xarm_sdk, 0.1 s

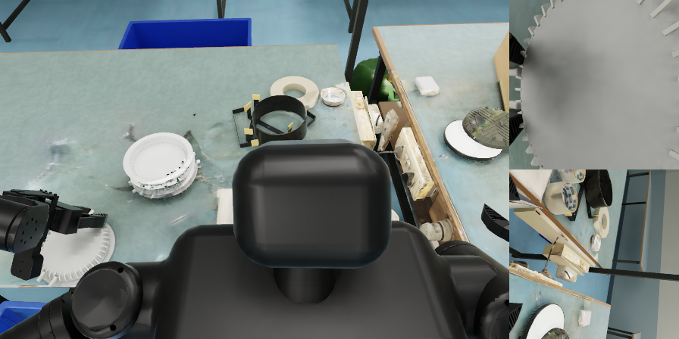R 268 -433 144, 88 38 -28, 40 -91 4, 94. L 312 465 14, 52 -18 -83, 34 94 1, 42. Camera -155 44 769, 63 3 -78, 0 -100 -3
right.set_servo_cartesian([268.3, -432.9, 143.7, 171.4, -73.3, 32.2])
right.set_gripper_position(850)
left.set_servo_cartesian([311.9, 465.3, 14.3, 179.5, 33.5, 159.6])
left.set_gripper_position(380)

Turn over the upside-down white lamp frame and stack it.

left.set_servo_cartesian([296.8, 470.8, 12.0, 179.7, 33.0, 160.1])
left.set_gripper_position(382)
